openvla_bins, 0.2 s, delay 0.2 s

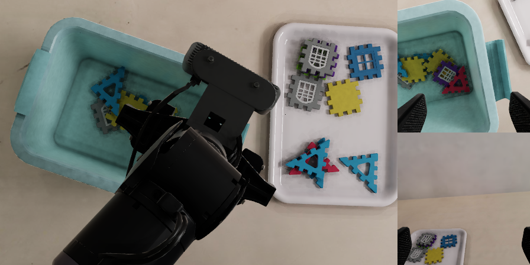R 348 116 523, -8 -98 16, 98 -5 18, 100. L 1 14 561, 4 -9 100, 87 49 1, 75. Camera 729, 7 -5 -100

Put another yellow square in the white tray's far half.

128 128 128 128 128 128 255 113 125 141 128 127 123 194
